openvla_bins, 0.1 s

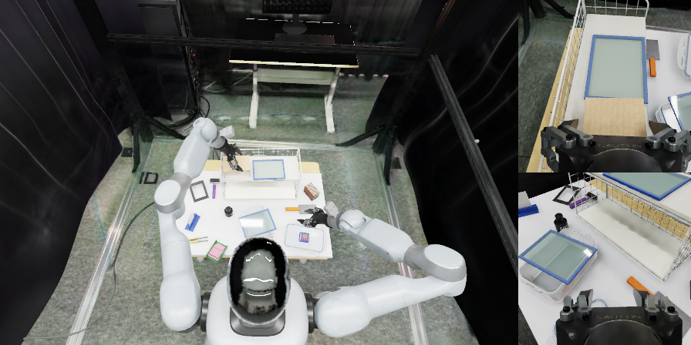R 201 204 1376, -54 3 84, 65 -61 44, 59. L -82 -46 1427, 49 45 75, 10 82 -56, 100. Camera 1406, 1 -57 -82

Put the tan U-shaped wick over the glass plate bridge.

128 128 128 128 128 128 149 128 128 128 127 127 127 185
